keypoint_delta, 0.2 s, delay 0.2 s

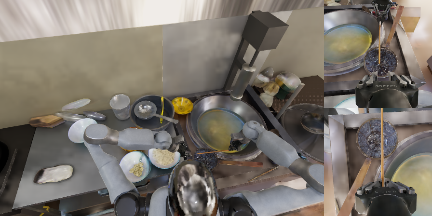R 465 1102 517, -13 99 7, -12 -8 99, 7. L 185 1062 474, 64 77 9, 13 0 -99, 31. Camera 1267, -1 77 63, 100 1 0

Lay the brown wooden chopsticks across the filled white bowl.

R394476474497499512497499498 L500500500501500496500500505
